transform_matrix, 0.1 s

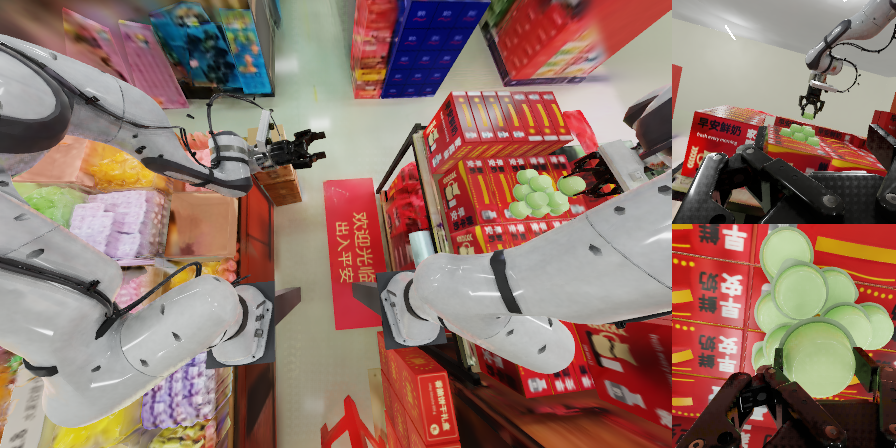R 305 -839 518, 0 1 -100, 99 17 0, 63. L 469 -24 558, 1 -97 25, -96 6 26, 88. Camera 75 2 1094, 25 -7 -97, -8 -100 5
right matrix: -0.171 0.985 -0.005 0.305 0.985 0.171 0.007 -0.839 0.007 -0.003 -1.000 0.518; gripper: 0.063
left matrix: 0.269 -0.963 0.007 0.469 0.245 0.061 -0.968 -0.024 0.931 0.262 0.252 0.558; gripper: 0.088

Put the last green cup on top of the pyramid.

right matrix: -0.181 0.984 -0.005 0.308 0.984 0.181 0.006 -0.833 0.007 -0.004 -1.000 0.520; gripper: 0.023
left matrix: 0.269 -0.963 0.007 0.469 0.243 0.061 -0.968 -0.025 0.932 0.262 0.251 0.558
